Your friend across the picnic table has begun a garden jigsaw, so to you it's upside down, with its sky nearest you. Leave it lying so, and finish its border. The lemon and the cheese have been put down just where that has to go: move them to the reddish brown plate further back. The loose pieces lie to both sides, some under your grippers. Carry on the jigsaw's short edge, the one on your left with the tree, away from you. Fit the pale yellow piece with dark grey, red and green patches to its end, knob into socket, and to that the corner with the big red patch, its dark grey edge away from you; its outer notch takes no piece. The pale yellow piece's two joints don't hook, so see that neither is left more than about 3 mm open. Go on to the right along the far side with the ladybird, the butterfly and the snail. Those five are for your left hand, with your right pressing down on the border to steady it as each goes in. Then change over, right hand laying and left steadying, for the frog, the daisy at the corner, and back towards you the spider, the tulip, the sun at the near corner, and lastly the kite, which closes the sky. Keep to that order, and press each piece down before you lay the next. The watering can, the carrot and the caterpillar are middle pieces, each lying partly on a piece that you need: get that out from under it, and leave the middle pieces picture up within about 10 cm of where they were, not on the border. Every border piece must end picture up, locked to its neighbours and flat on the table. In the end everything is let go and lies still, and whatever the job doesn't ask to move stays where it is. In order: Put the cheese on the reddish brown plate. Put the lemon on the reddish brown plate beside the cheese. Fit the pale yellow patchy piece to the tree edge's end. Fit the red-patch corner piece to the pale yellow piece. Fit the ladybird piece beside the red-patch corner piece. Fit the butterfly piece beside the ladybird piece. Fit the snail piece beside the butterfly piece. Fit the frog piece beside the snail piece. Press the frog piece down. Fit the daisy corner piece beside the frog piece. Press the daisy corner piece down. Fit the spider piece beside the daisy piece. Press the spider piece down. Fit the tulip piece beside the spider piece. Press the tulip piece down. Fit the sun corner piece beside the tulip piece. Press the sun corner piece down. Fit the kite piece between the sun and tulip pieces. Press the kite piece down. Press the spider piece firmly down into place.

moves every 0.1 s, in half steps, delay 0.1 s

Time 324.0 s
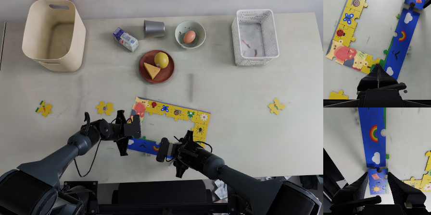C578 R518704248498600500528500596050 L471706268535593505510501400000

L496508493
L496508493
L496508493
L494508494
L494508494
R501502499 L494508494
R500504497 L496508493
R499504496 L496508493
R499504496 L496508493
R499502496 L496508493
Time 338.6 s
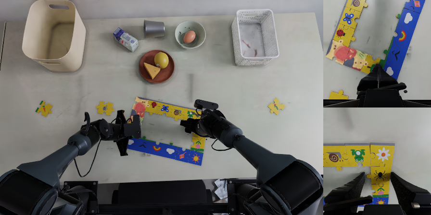C578 R536706271499600501597501477066 L471706268535593505510501400000

R509504494 L494508494
R509504494 L494508494
R509504494 L496508493
R507504496 L496508493
R506504497 L494508494
R506504497 L494508494
R506504497 L496508493
R507504496 L496508493
R507504496 L496508493
R506504497 L494508494
R506502497 L494508494
R506502497 L494508494
R506504497 L496508493
R506504497 L496508493
R506502497 L496508493
R506504497 L494508494
R506504497 L494508494
R506500497 L496508493
R506498497 L496508493
R506496497 L496508493
R507496496 L494508494
R507496496 L494508494
R507496496 L496508493
R506496497 L496508493
R506496497 L496508493
R506496494 L494508494
R507496496 L494508494
R504496496 L494508494
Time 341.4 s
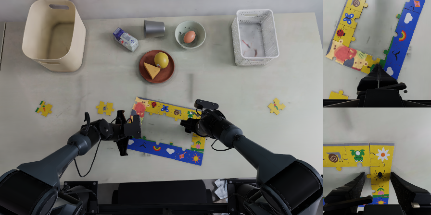C578 R536706271500600501597500476066 L471706268535593505510501400000

R501498496 L496508493
L496508493
L496508493
L496508493
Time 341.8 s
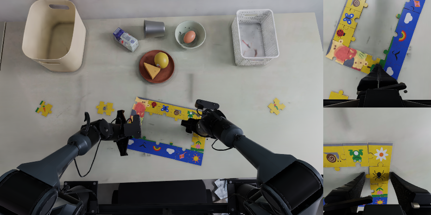C578 R537706271501600501597500476066 L471706268535593505510501400000

L494508494
L494508494
L494508494
L496508493
L496508493
L496508493
L496508493
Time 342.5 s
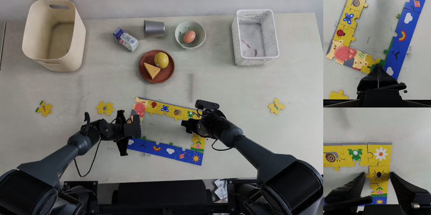C578 R537706271501600500597499476066 L471706268535593505510501400000

R499498501500500503510 L494508494
R499498501500500503510 L494508494
R497476503501500501505 L494480494
R494452503 L496454493
